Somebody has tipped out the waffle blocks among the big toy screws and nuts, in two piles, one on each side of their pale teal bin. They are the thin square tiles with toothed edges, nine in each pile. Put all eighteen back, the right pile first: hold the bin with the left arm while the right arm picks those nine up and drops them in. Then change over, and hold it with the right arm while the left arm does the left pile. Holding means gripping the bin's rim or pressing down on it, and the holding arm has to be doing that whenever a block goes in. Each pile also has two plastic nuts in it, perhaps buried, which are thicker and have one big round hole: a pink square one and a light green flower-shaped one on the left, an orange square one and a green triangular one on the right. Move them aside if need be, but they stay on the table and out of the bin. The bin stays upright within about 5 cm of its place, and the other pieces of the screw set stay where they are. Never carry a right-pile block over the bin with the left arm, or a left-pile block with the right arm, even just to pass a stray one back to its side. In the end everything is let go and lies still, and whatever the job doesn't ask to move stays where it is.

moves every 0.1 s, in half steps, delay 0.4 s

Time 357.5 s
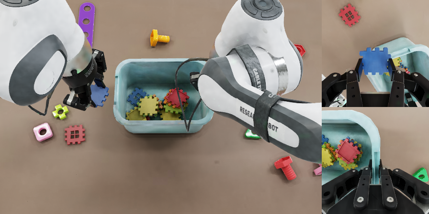C568 R529694336488599500599512500014e585586235 L463675327511599499538497593050e402582223

L603530542499482512490
L599542542499482512490
L581564539501488510490
L566582536501492508490
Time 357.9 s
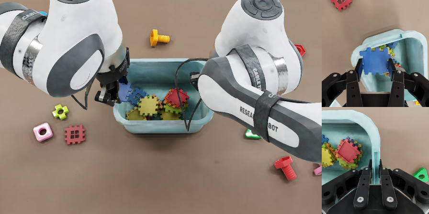C568 R529694336488599500599512500014e585586235 L476676329506600500530498595050e405583234

L546596531500496506490
L532604530502498504490
L524586529504498504490
L518568525506498504490
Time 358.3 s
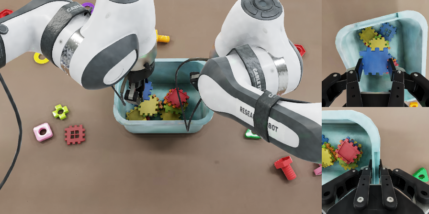C568 R529694336488599500599512500014e585586235 L488681332502600499523500597050e409587244

L513546521508498505520
L511530517508498505520
L511492515508498505520
L511460515508500503511
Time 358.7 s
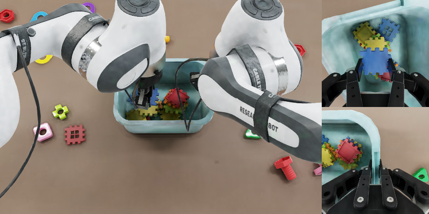C568 R529694336488599500599512500014e585586235 L492693333502600496522503597050e412590251

L505436514508498503500
L495418508506496504500
L476420498504492504507
L461430490502488502507
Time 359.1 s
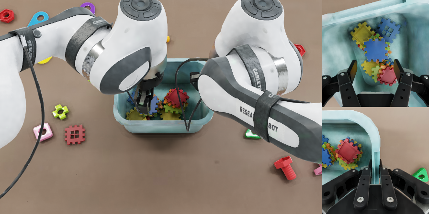C568 R529694336488599500599512500014e585586235 L492695334502600497522503598070e413591252

L443454482502484498507
L428476476500484498500
L416494469500484498500
L410504466500484498500
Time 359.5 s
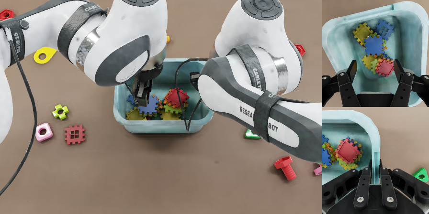C568 R529694336488599500599512500014e585586235 L491683334501600499521501598074e411589248

L412504465502486496500
L414504467504486496500
L416504467504486494500
L416502469506486494500
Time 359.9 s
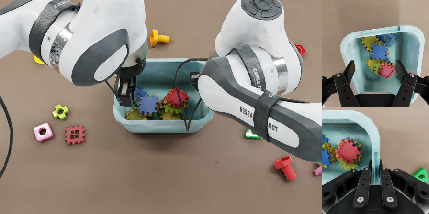C568 R529694336488599500599512500014e585586235 L481678331502600498513501599077e407585240

L416502469506486494500
L416502471506486496500
L416500469504488496500
L418500471504488496500
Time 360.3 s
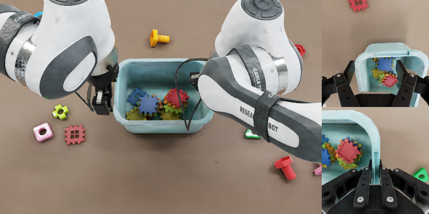C568 R529694336488599500599512500014e585586235 L468678326503600497505502600077e403582229

L445500481504492496500
L449500483504492496500
L455500485504492496500
L457502485504492496500
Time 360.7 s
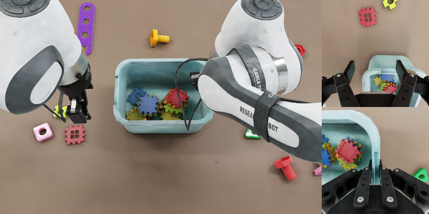C568 R529694336488599500599512500014e585586235 L455677321505600498498503600077e400581219

L467500490504494498500
L471500492504496498500
L476498494504496498500
L478500495
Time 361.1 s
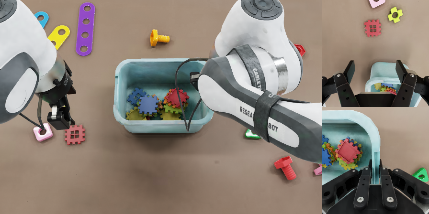C568 R529694336488599500599512500014e585586235 L446677318507600498493503600077e398581212

L480500497
L480498497504498498500
L482498497
L482498497504498498500
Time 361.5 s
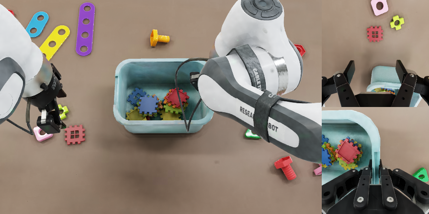C568 R529694336488599500599512500014e585586235 L441677316507600498490503599077e396582208

L484498497
L490498499
L494498500
hold
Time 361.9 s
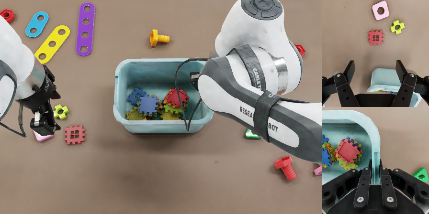C568 R529694336488599500599512500014e585586235 L438677315508600498489502599077e396582205

L500498504
L500500506
L500500506
L500500504
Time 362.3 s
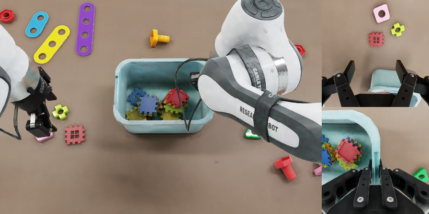C568 R529694336488599500599512500014e585586235 L436677314508600499488502599077e396582204

hold
hold
hold
hold
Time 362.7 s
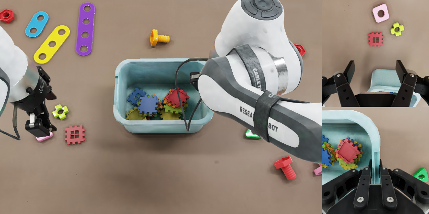C568 R529694336488599500599512500014e585586235 L436677315508600500488501599077e395582203

L506528500500498502500
L510556499500498504500
L514580497498498506500
L520594497497498508500
L524600500497498510500
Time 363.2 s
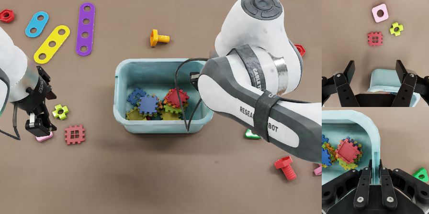C568 R529694336488599500599512500014e585586235 L436677315508600500488501599077e395582204

L524604504497498512500
L521604509497498512500
L517604511497498514500
L509604511497498512500
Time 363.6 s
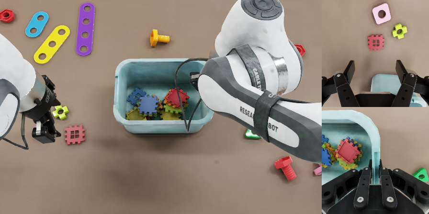C568 R529694336488599500599512500014e585586235 L437686314507600501489499599077e396582205

L507604514497498510500
L503592512497498508500
L503578512499500508500
L503564512499500508500
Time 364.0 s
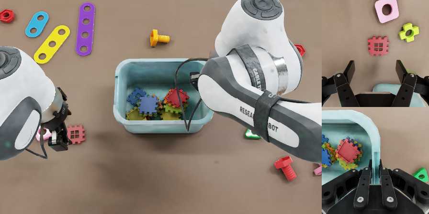C568 R529694336488599500599512500014e585586235 L440700313504600501488500599077e398581212

L505554510499500508500
L507538510499500508500
L509526511498500506500
L509516513500500506494
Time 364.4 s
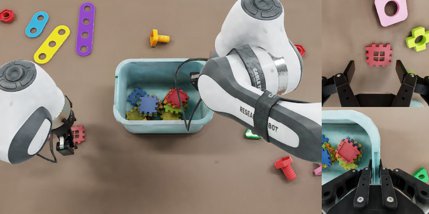C568 R529694336488599500599512500014e585586235 L440712313503600500487500599077e400581221

L509510515500500506494
L509510515500500506494
L509510513498502506500
L509510513498502506494
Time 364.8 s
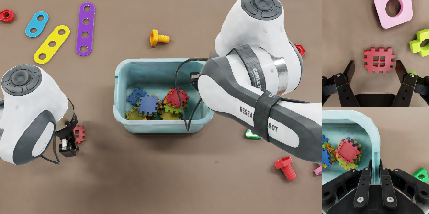C568 R529694336488599500599512500014e585586235 L440716313503600500487500599077e401582225

L507510514498502506494
L509510513498502506489
L509510513498502506494
L509510511498500506471
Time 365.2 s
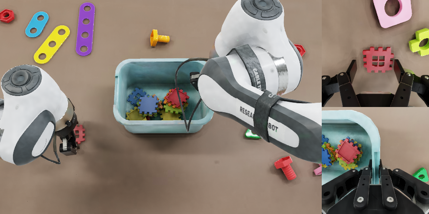C568 R529694336488599500599512500014e585586235 L440716314503600500487500599071e401582225

L507508510498500504476
L504506504498500502476
L500504500498500502486
L498494496498500502486
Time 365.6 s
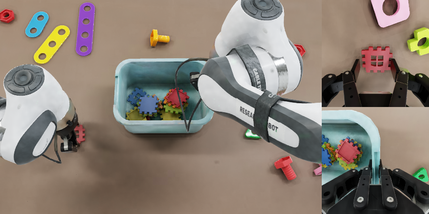C568 R529694336488599500599512500014e585586235 L440716314502600501488499599060e401582226

L496484494498500500486
L494444494
L492404495
L488368493502500494490
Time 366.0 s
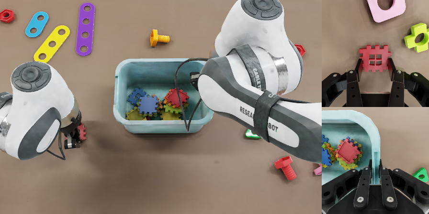C568 R529694336488599500599512500014e585586235 L441717316500600501488499599050e401582228

L483344489503500490490
L479336481503500486490
L480338475503502484490
L484344473503504482490
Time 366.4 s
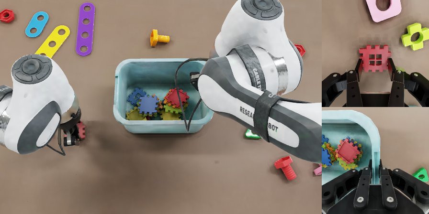C568 R529694336488599500599512500014e585586235 L441712317499600498487501599050e401582226

L490348473501504480490
L498392474501504482490
L506434476501504484490
L513470477499504486490
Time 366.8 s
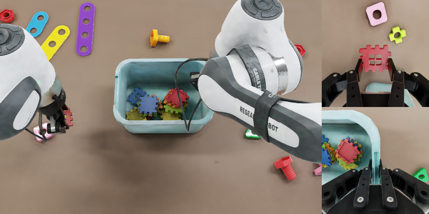C568 R529694336488599500599512500014e585586235 L437690318501600499486501599050e399581214

L514488475499506488490
L515492477499506488490
L515492477499506488490
L511492479499504490490
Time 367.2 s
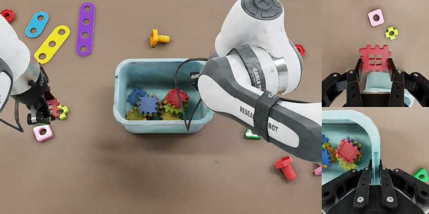C568 R529694336488599500599512500014e585586235 L435676318504600501485500599050e397582206

L505492482500502494490
L501492484
L501496488
L502498494
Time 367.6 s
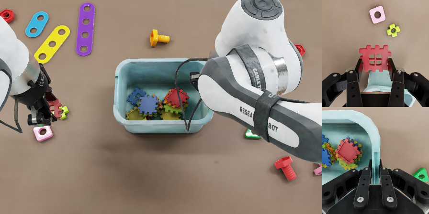C568 R529694336488599500599512500014e585586235 L436675317507600500487501599050e396582205

L504502498
L504502502
L502502504
L502502506
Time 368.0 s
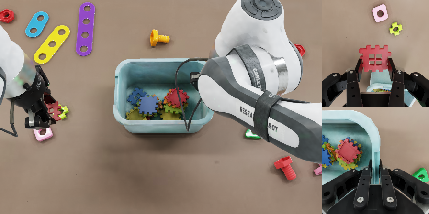C568 R529694336488599500599512500014e585586235 L436674315509600500488501599050e396582203

L502502506
L502502506
L502502506
L502502506
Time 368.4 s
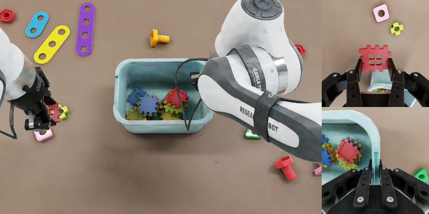C568 R529694336488599500599512500014e585586235 L436674314509600500488501599050e396582202

L502502506
L502502506
L502502506
L502502506
L502500506
L502500506
L502498504
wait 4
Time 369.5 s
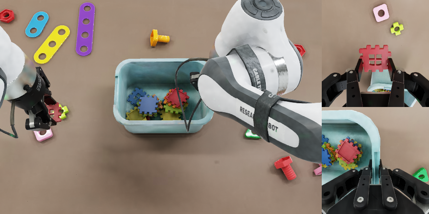C568 R529694336488599500599512500014e585586235 L436674315509600499488502599050e396582203

hold
L525502510
L551504521500500502490
L574508529500500504490
L588510535
L589514539498502506490
L585512541499502508490
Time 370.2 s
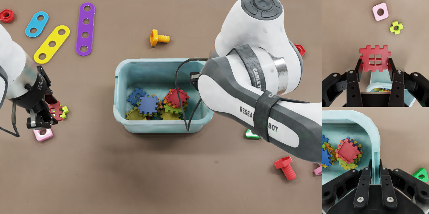C568 R529694336488599500599512500014e585586235 L438674315509600500487501599050e396582204

L581512543501502508490
L579510545501502510490
L577510545501502510490
L577508545501502510490
